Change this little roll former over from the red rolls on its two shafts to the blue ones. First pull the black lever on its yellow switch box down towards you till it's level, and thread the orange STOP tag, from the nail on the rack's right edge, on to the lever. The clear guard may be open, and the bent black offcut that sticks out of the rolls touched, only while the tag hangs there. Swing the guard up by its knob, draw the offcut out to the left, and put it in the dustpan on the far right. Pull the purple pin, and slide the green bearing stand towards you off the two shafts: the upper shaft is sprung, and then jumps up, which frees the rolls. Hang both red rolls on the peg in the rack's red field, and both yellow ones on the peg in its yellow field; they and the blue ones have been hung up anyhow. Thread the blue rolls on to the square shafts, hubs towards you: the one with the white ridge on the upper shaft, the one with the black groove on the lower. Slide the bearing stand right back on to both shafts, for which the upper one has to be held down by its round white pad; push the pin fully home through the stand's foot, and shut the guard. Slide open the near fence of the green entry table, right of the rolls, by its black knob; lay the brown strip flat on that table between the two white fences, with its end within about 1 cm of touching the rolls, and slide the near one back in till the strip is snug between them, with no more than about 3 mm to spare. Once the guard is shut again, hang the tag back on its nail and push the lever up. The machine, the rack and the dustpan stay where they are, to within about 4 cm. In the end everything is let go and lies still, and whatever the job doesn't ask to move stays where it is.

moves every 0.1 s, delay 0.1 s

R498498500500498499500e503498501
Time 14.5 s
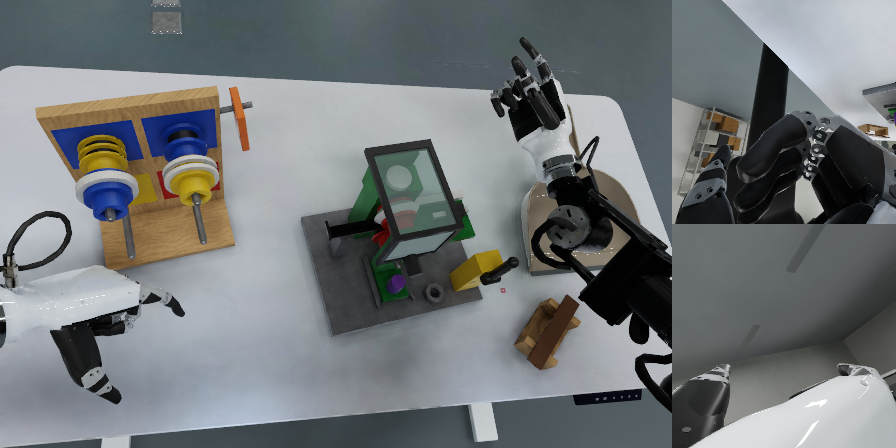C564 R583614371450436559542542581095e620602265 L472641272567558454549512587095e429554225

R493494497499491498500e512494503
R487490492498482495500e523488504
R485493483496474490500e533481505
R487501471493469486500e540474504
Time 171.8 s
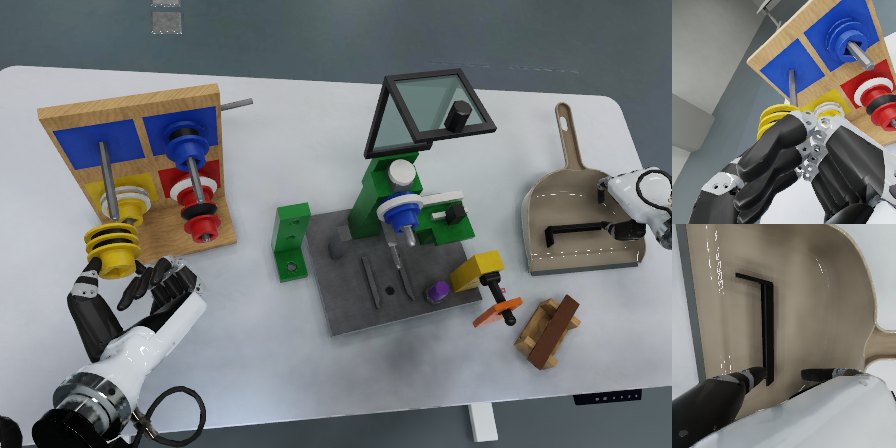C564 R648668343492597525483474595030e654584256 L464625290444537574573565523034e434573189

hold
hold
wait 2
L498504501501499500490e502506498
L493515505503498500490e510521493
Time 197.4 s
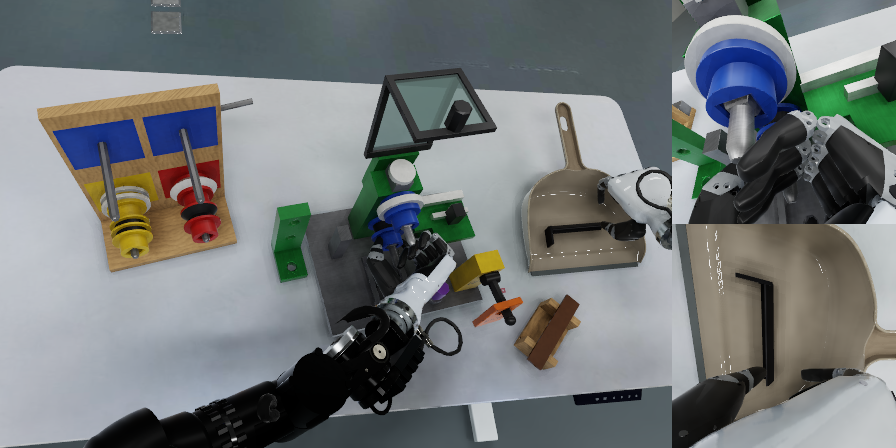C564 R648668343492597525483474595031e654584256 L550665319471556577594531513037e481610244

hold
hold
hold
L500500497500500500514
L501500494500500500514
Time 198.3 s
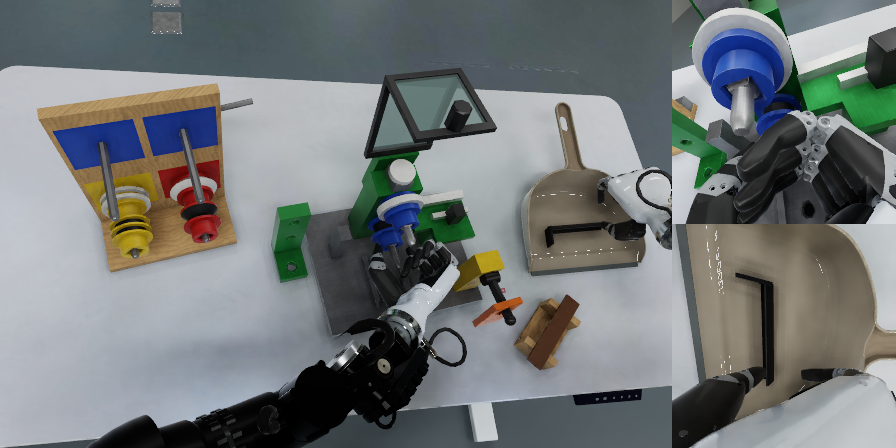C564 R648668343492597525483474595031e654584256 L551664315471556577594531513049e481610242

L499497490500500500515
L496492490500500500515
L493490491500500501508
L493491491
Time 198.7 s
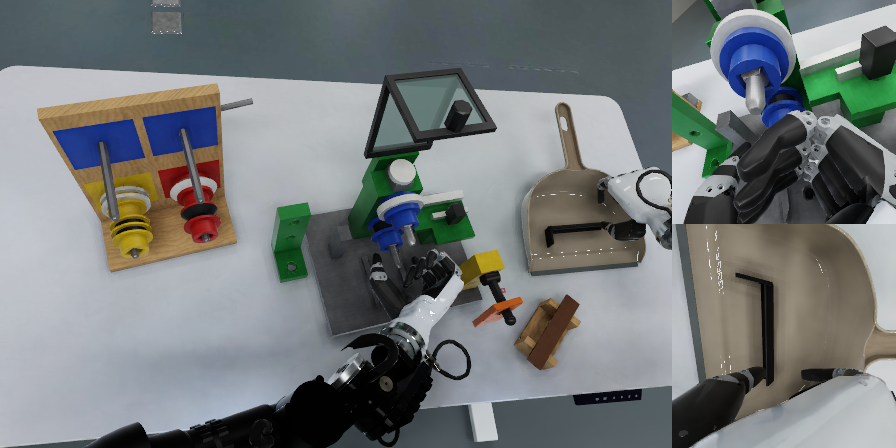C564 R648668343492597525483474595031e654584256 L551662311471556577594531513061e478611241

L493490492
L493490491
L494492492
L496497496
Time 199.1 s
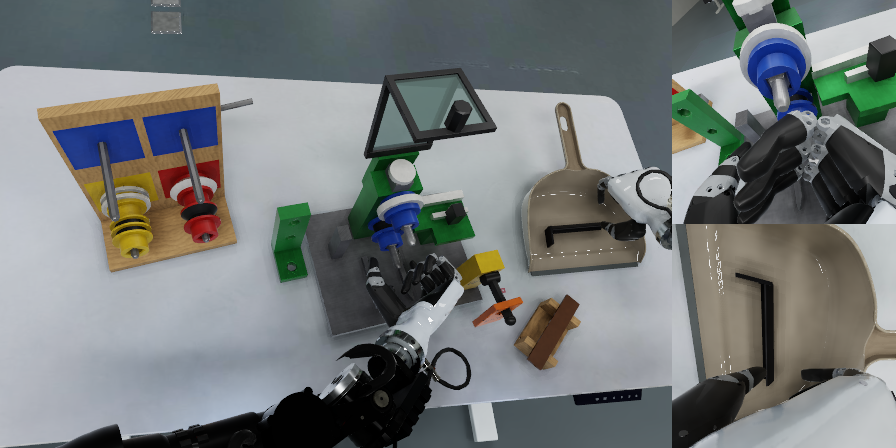C564 R648668343492597525483474595031e654584256 L548658308470556578594532513061e474610241

L498500499
hold
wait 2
L494500499499499497500e493501494
L479498498498497491500e480502480
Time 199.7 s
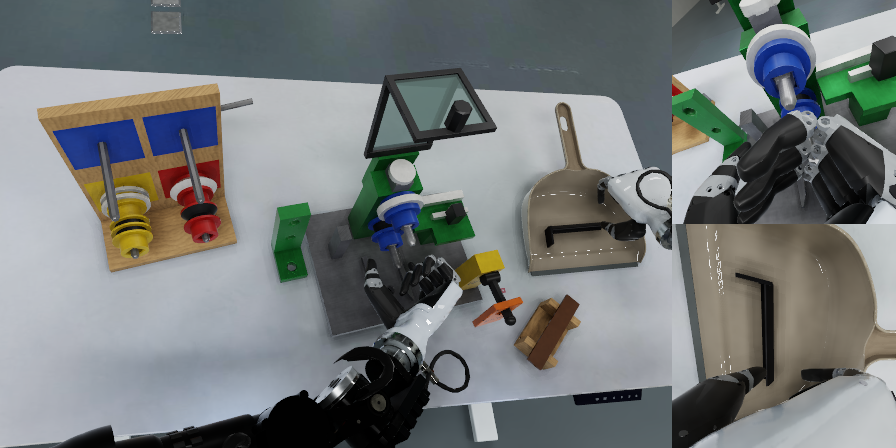C564 R648668343492597525483474595031e654584256 L548657307471556577594531513061e472610239

L457494498498493485500e466502463
L438490495500490483500e458498449
L431486491502491485500e458492445
L438485487503493490500e465487452
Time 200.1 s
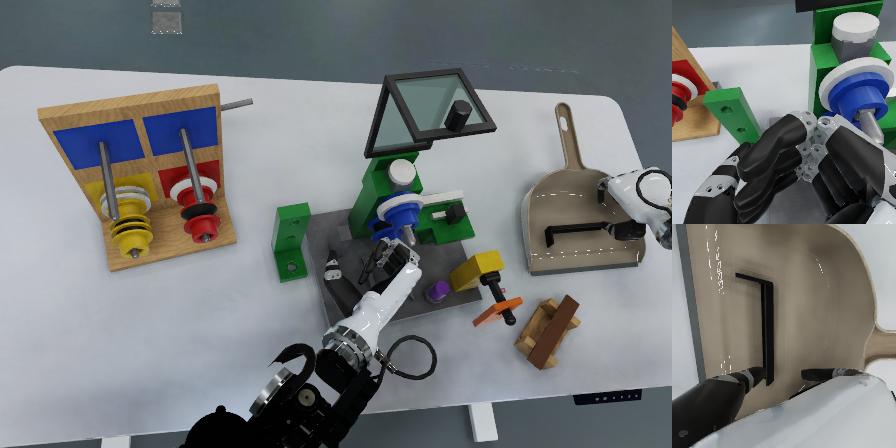C564 R648668343492597525483474595031e654584256 L530650308477561576597508523061e461610226

L458490488502495495500e477488468
L482498492e490494486
L496501497
hold
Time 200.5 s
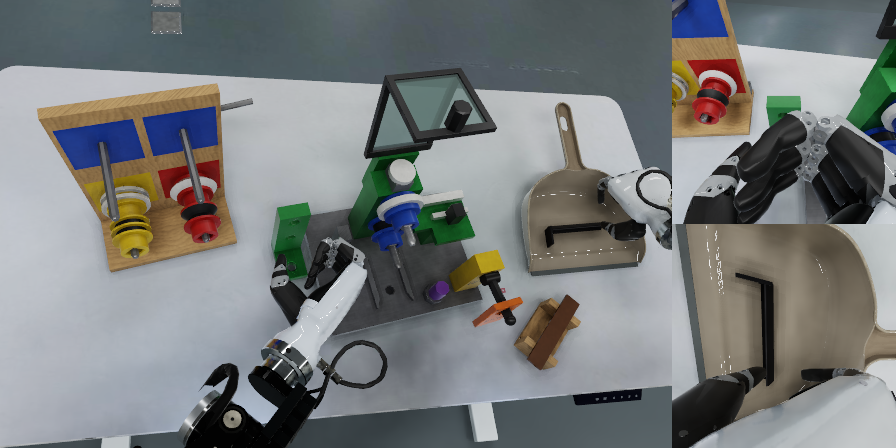C564 R648668343492597525483474595031e654584256 L516646305477560576596501529061e452606214

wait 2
L499504505
L497507510
L496508513
L498505510
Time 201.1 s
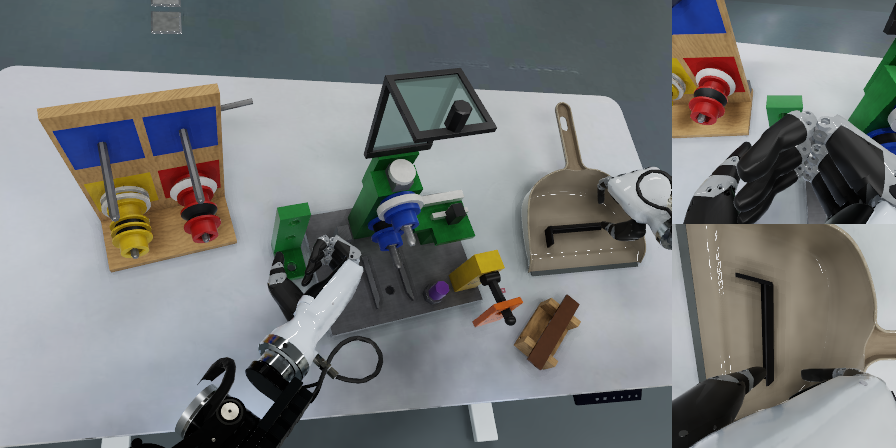C564 R648668343492597525483474595031e654584256 L516649307477561576596501528061e453607215

L498505510
L497506511
L497507513
L498505510e508505501
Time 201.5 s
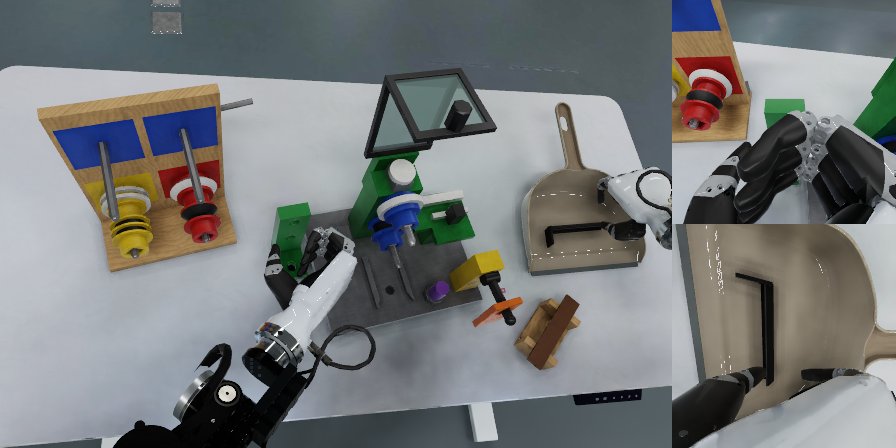C564 R648668343492597525483474595031e654584256 L514652311477561576596501528062e454608217

L498505510e508506500
L499511508
L497510511
L498504510
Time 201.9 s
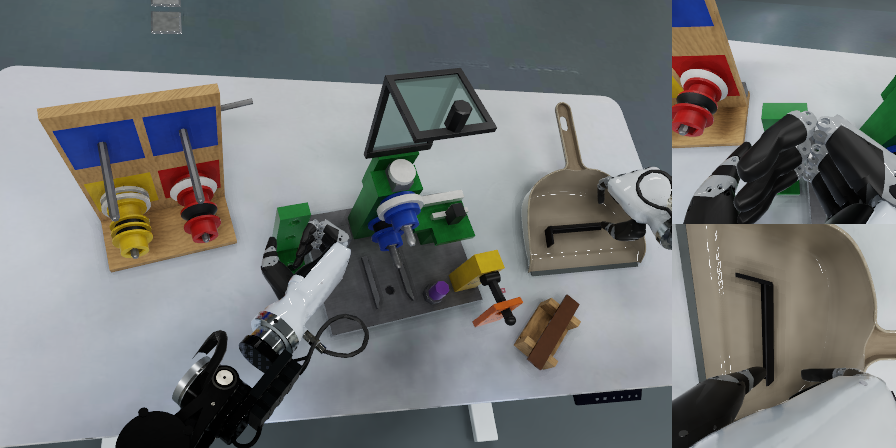C564 R648668343492597525483474595031e654584256 L513655315477561576596501528062e457609219

L499504509
L499505510
L498504509
L498503508
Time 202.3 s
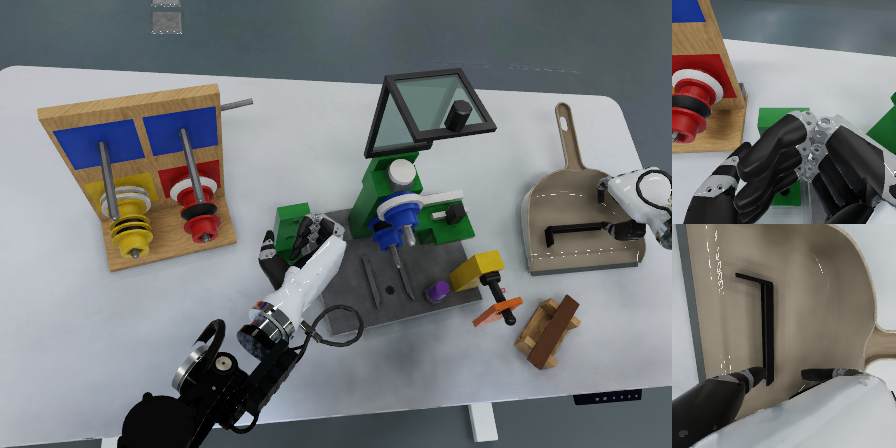C564 R648668343492597525483474595031e654584256 L512657318477561576596501528062e458610221

L498504508e507504501
L499503508e508504501
L501505503
L500504503
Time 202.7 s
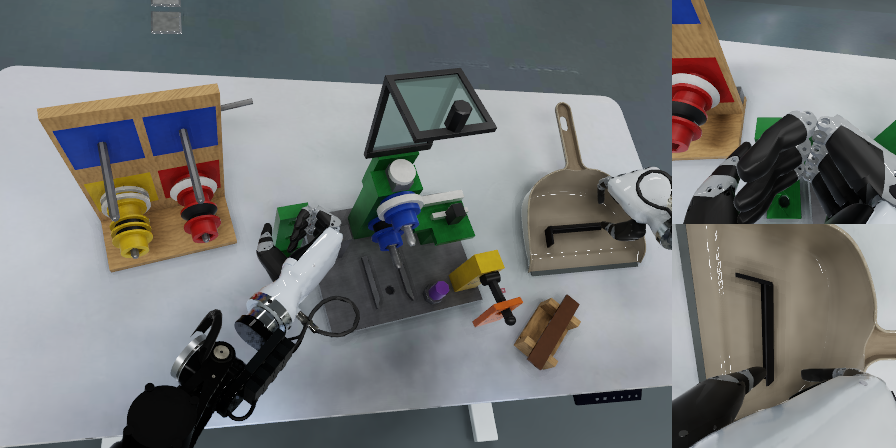C564 R648668343492597525483474595031e654584256 L512658320477560576596501529062e460611222

L499501503500500500465
L500499502501500500465
L500499502501500500487
L501500501500500500491
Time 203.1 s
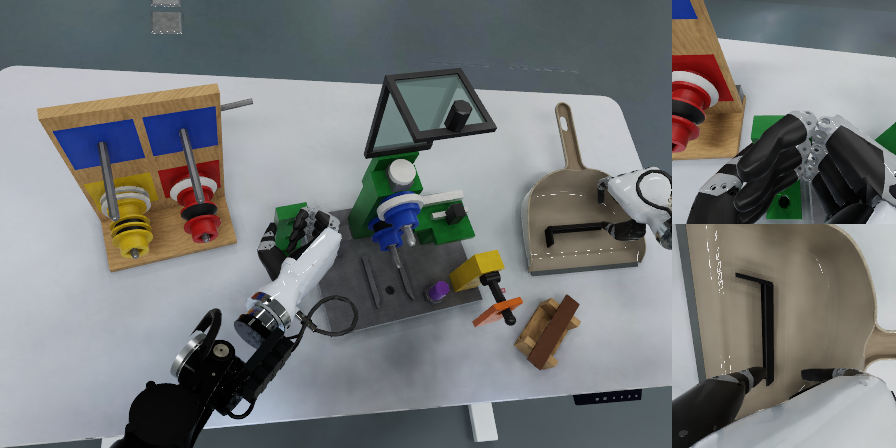C564 R648668343492597525483474595031e654584256 L511659321477560576596500529043e461611222

L501500501500500500491
L500500501500500500491
L500494501
L500488501
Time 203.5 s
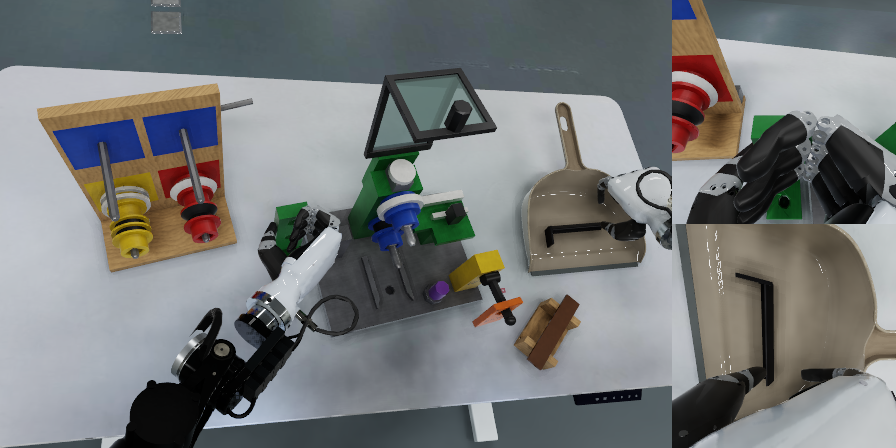C564 R648668343492597525483474595031e654584256 L512659321477561576596501528043e461611222

L500488501
L499489500
L499486500
L499489500
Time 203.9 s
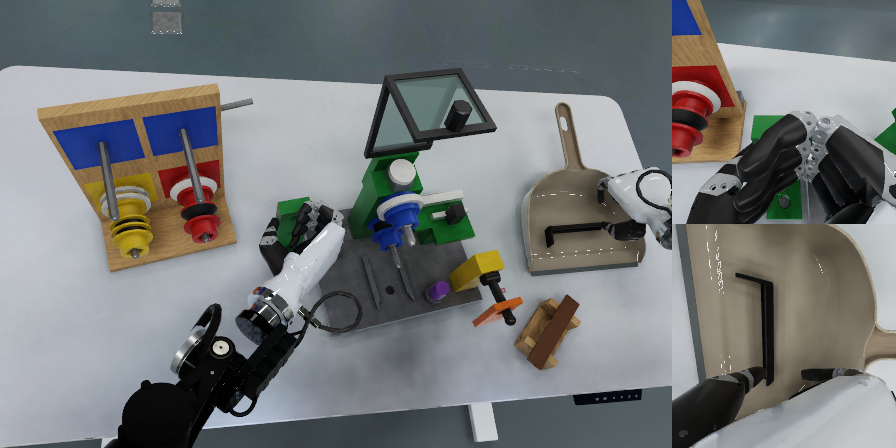C564 R648668343492597525483474595031e654584256 L512655321477561576596501528043e459610222

L499495500
Le502502495
Le503502496
L502500498
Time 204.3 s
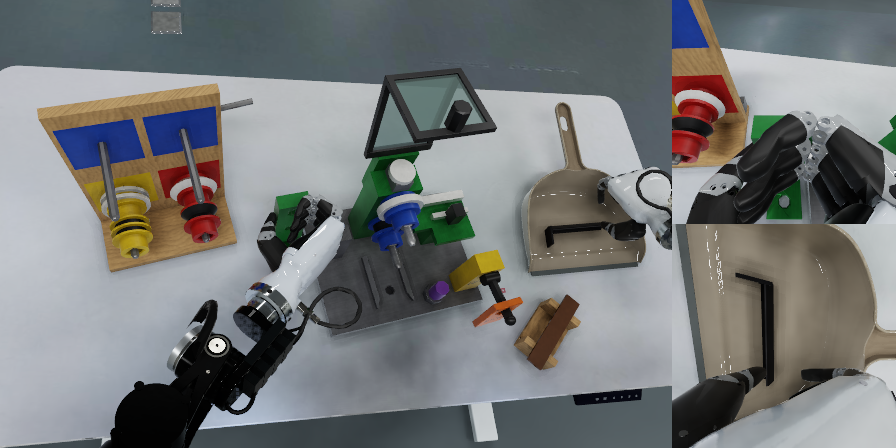C564 R648668343492597525483474595031e654584256 L511653322476560576596501529043e459610221

L502500499
hold
hold
hold
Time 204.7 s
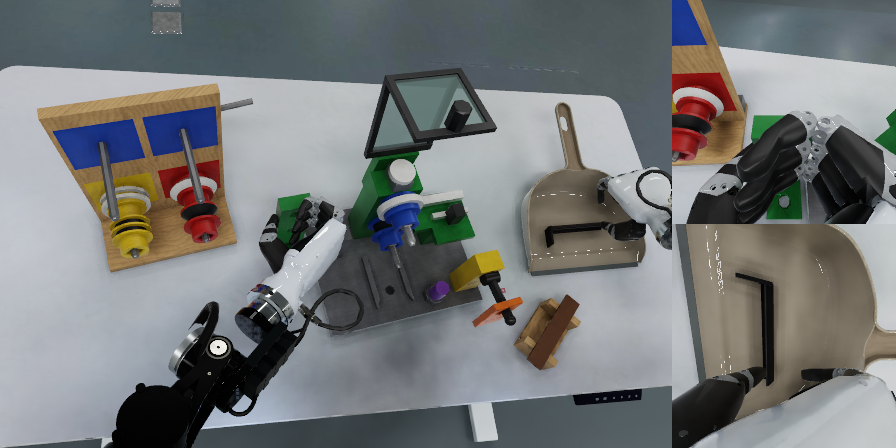C564 R648668343492597525483474595031e654584256 L512653321477560576596501528043e459610221

hold
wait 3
L501499497e499500498
L504494490e497499493
L507487481500501501490e494498486
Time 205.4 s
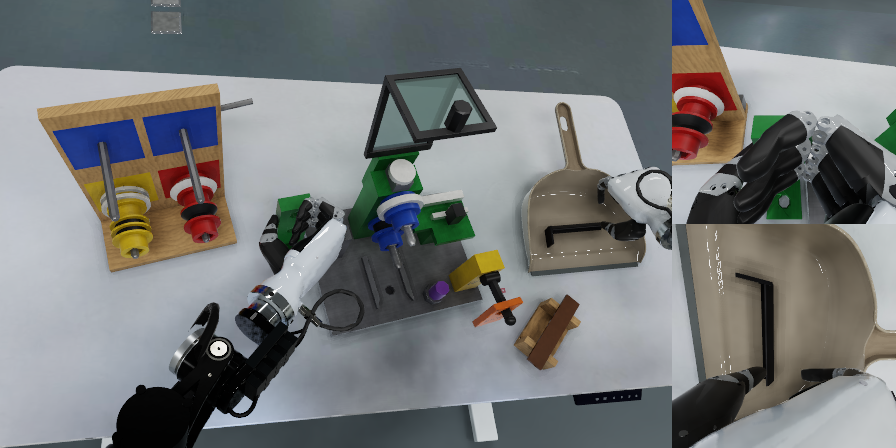C564 R648668343492597525483474595031e654584256 L512652320477560576596501529043e459610220

L509483474e492497481
L509479470e491496478
L508477469e491495477
L506477471e492495479
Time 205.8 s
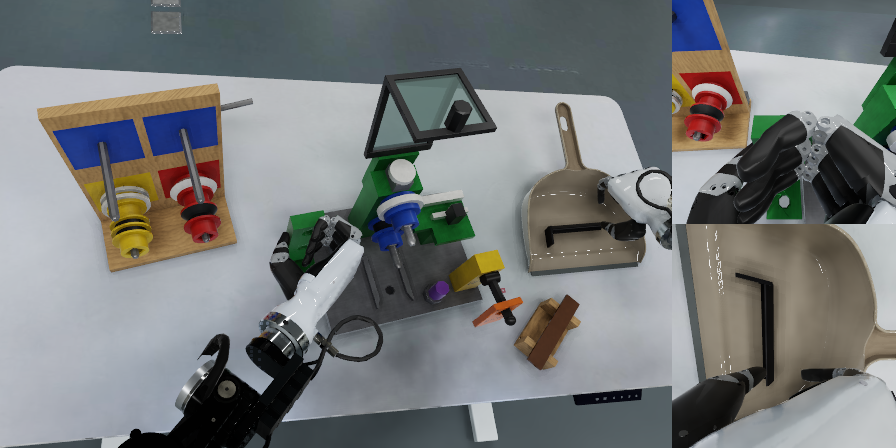C564 R648668343492597525483474595031e654584256 L516644310477560577596502528043e456609213

L504481476500500499490e493495483
L503488484e496496489
L501496493e498498495
L500499498
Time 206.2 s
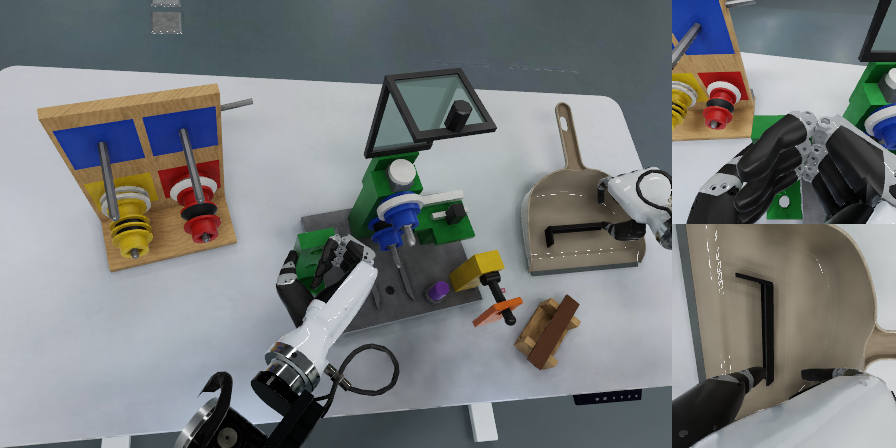C564 R648668343492597525483474595031e654584256 L517638303477560577596501528043e454608207

hold
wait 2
L505502500499499498490e502502504
L521508503497499494490e509507515
L541513507495499491490e519512531
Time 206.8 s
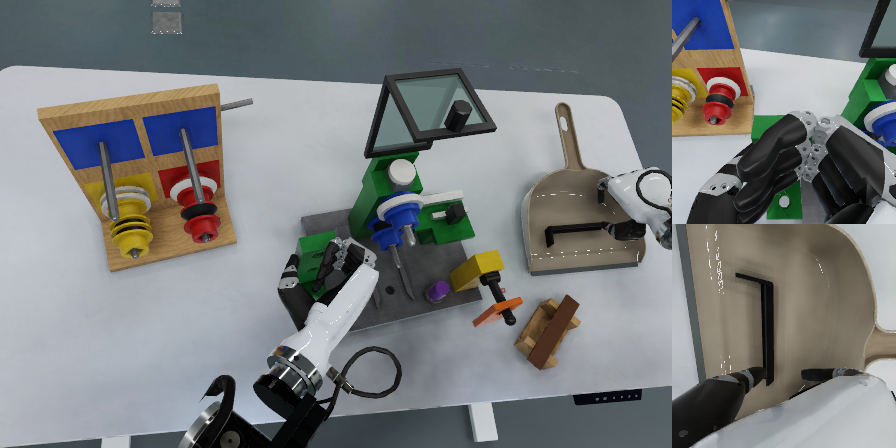C564 R648668343492597525483474595031e654584256 L519639302478562575596499529043e455608209

L555515508494499491490e527513544
L563514507494500495490e533510552
L562511505497502500490e537505554
L555506504500503503490e536499550
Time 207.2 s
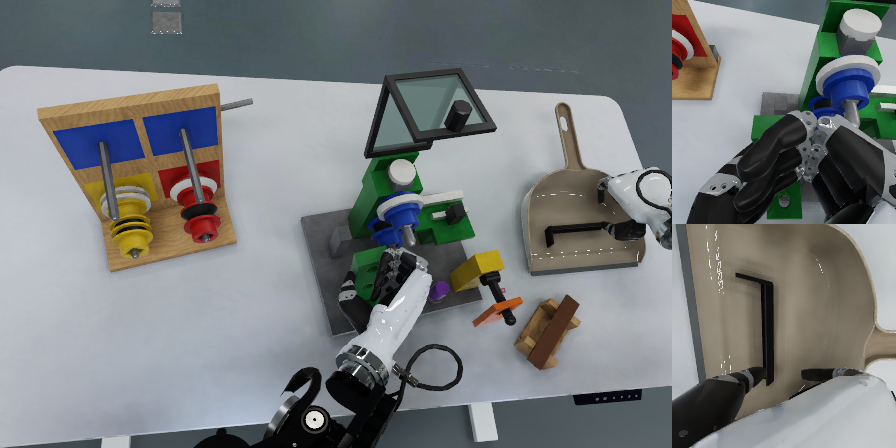C564 R648668343492597525483474595031e654584256 L541649301483573567595495530043e465612224

L540503504502503505490e530496540
L524497505503502504490e520495525
L511496505502501502490e509497511
L504497503
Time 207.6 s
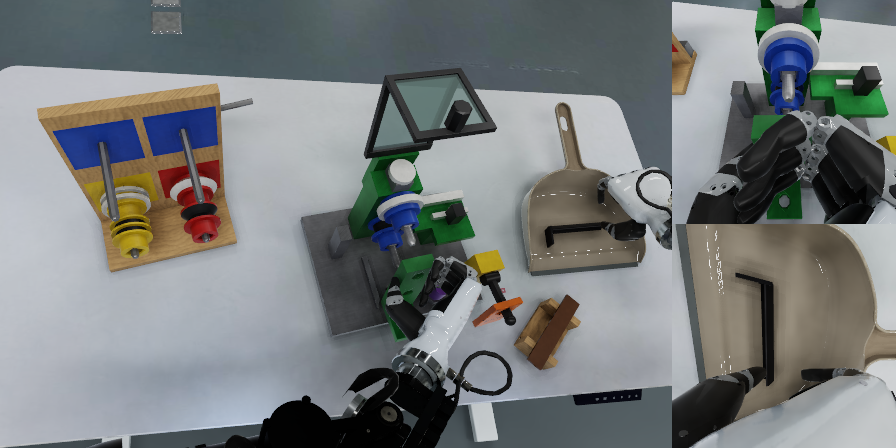C564 R648668343492597525483474595031e654584256 L554652301481571567596500527043e475611238

hold
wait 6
R495499502500499499500e499499502
R482494508502494498500e496497507
R462487516504486497500e493494513
